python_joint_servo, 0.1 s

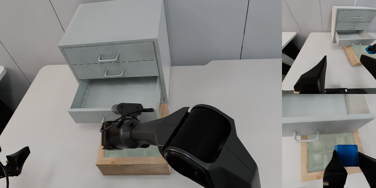R joints 62 108 -63 -42 46 95, 253 -12 131, 49 -3 -87, -5 -100 0, 48. L joints -6 1 -22 -4 56 2, 118 293 268, 88 -5 -47, -3 -100 5, 91. Camera -123 -197 779, 63 23 -74, 14 -97 -18
right.servo_j([1.088, 1.886, -1.100, -0.730, 0.807, 1.660])
right.gripper.move(0.048)
left.servo_j([-0.097, 0.009, -0.389, -0.068, 0.982, 0.031])
left.gripper.move(0.091)

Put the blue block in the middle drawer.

right.servo_j([1.074, 1.756, -1.209, -0.613, 0.947, 1.402])
right.gripper.move(0.043)
left.servo_j([-0.136, 0.048, -0.184, -0.231, 0.646, 0.116])
left.gripper.move(0.072)
